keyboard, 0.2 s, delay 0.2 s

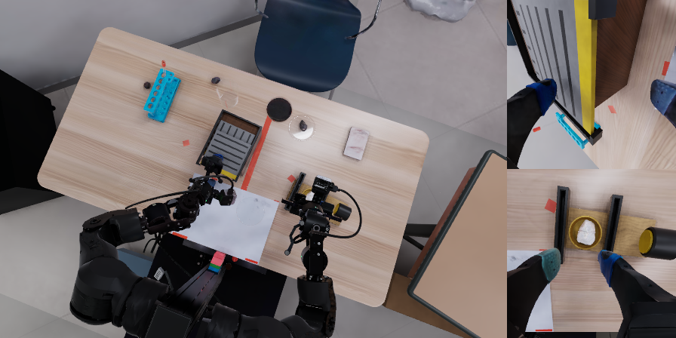R 167 1007 54, 12 93 35, 95 0 -32, 38. L -112 1044 154, 30 69 66, -29 72 -63, 93. Camera 1137, 0 99 14, 100 0 0

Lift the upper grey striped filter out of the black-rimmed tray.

L> d1 r4 w1 i6 q1 l3 x25
